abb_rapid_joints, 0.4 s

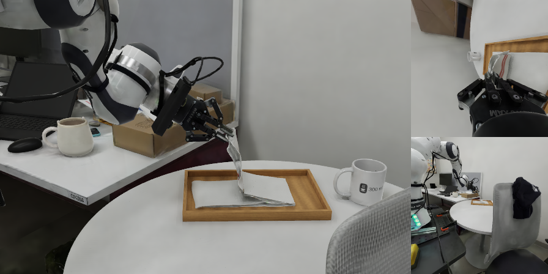R joints 36 48 -1 -83 -73 120 28, 723 293 172, 65 -55 -53, -45 28 -85, 9. Camera 49 -502 573, 57 74 -36, 80 -61 0
MoveAbsJ [35.6,47.8,-0.7,-82.7,-73.0,120.4,27.6], vmax, fine, tool0;
g_MoveTo 9.2;

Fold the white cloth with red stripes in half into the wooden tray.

MoveAbsJ [39.0,51.0,-1.4,-85.0,-75.0,118.8,37.1], vmax, fine, tool0;
g_MoveTo 0.1;
